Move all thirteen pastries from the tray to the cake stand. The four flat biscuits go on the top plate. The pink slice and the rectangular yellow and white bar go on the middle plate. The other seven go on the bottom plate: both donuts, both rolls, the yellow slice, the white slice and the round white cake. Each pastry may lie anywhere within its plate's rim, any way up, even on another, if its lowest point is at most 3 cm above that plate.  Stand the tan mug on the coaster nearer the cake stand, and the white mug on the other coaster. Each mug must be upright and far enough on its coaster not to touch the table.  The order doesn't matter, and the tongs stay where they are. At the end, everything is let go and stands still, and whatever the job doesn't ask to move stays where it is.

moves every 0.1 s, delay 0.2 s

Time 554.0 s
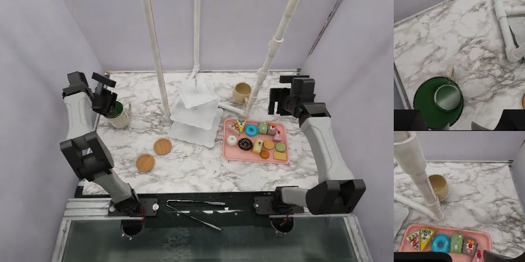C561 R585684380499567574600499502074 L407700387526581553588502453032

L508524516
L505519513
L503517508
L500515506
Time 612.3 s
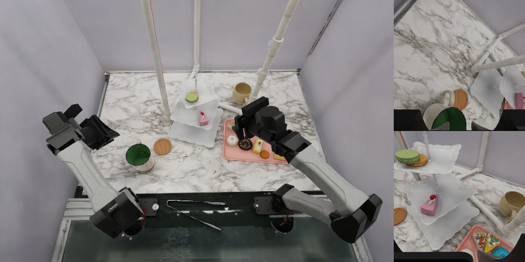C561 R544685360454549574585500553057 L423682346522569569576444531032

R522532482500489499500
R521532481500488499500
R511524486500489499500
R511525486500488499500
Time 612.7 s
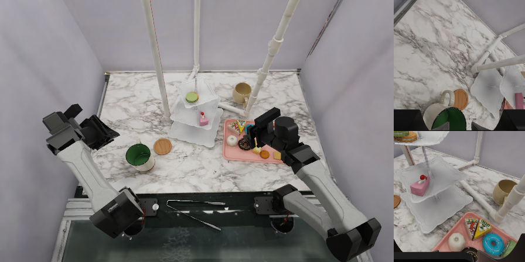C561 R555694356452548574583498555057 L423682346522569569576444531032

R516528485500489499500
R523533483500489499500
R511525486499489500500
R510522487501488500500
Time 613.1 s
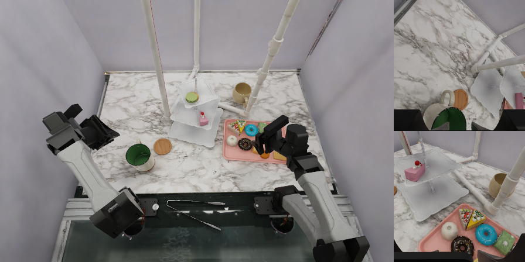C561 R564701353451547573582496557057 L423682346522569569576444531032

R515523487502489500500
R520526486502490499500
R519526487503489499500
R519524489504489499500
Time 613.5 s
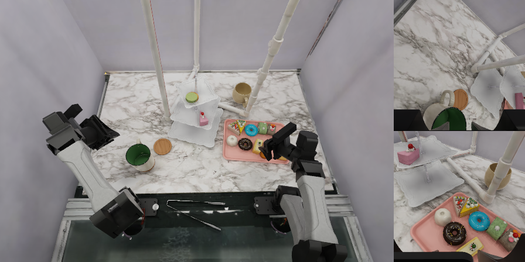C561 R573708350451548573581495558057 L423682346522569569576444531032

R513520491504490500500
R515514494506490498500
R520508497508491497500
R515503501508492496500
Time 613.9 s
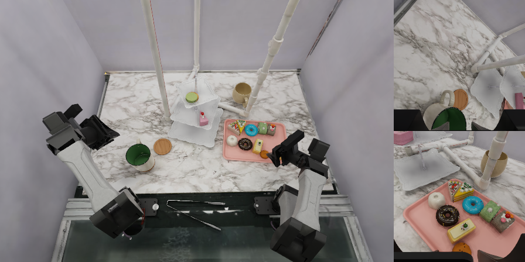C561 R582715346450549571580495560057 L423682346522569569576444531032

R513503504508493497500
R511504503505494499500
R511508500502497501500
R508505502503497500500
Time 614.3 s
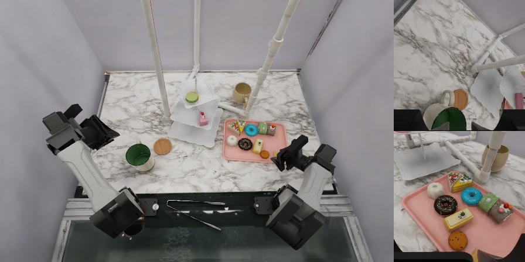C561 R587720343448549570578495562057 L423682346522569569576444531032

R502503505503497500500
R497504506501497501500
R495506505
R490509502498499504500
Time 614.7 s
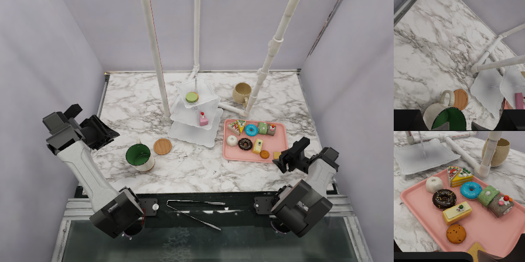C561 R590723343447549569577494563057 L423682346522569569576444531032

R488512499496499506500
R487513498495500506500
R489512499495500506500
R490511497494500505500
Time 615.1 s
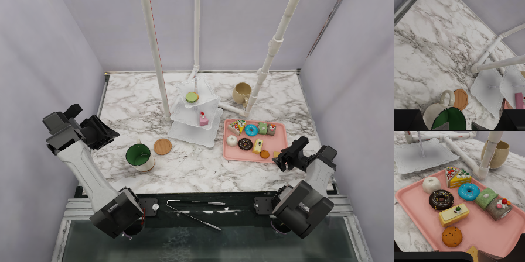C561 R590724345447548570577492564057 L423682346522569569576444531032

R492509496495500505500
R493508496495500504500
R494508496496500503500
R495507497496500503500
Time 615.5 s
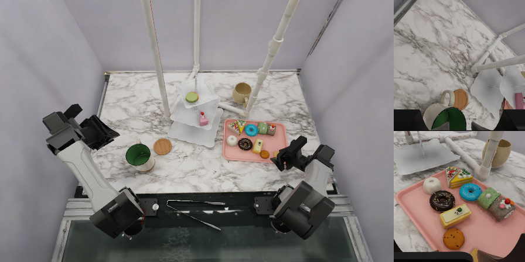C561 R588725346446548569577495564057 L423682346522569569576444531032

R495507497497499503500
R496506497497499502500
R497504498
R498501499
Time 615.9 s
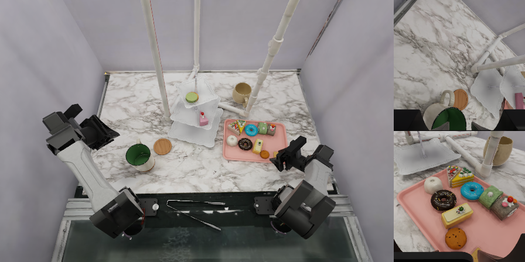C561 R588727345445549568577498564057 L423682346522569569576444531032

hold
hold
hold
R494510505498501501500
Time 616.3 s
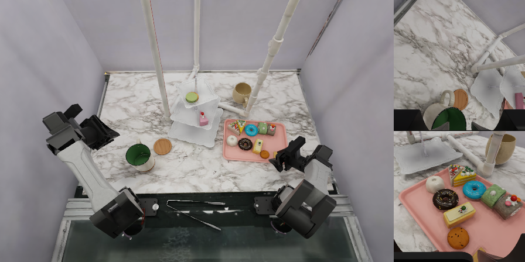C561 R587727345445549567577499564057 L423682346522569569576444531032

R489518509495501502500
R485522506491502506500
R486520503491504506500
R490515504494504504500
R492511505496503503500
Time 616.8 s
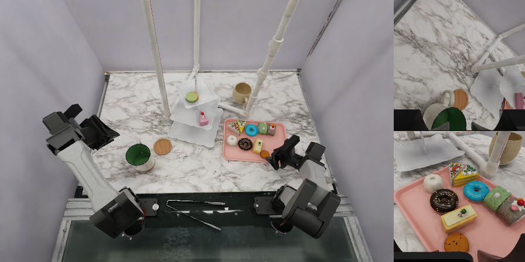C561 R584732349444550566575497566057 L423682346522569569576444531032

R494510504497503503500
R495509503497502502500
R495507502498502502500
R496506504
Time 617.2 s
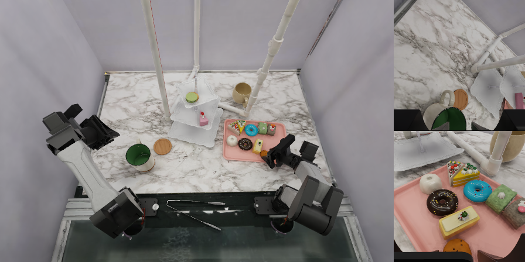C561 R582736351444549567576498565057 L423682346522569569576444531032

R496506503499501501500
R497504501
R499502500499501500500
hold
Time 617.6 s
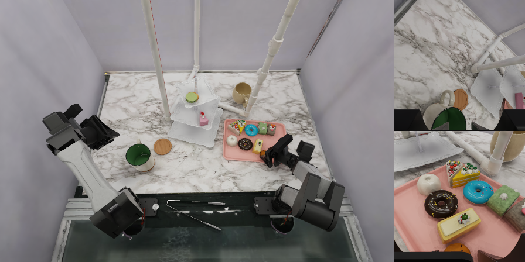C561 R580737353444549567576498565057 L423682346522569569576444531032

hold
hold
hold
R501499501500500500495
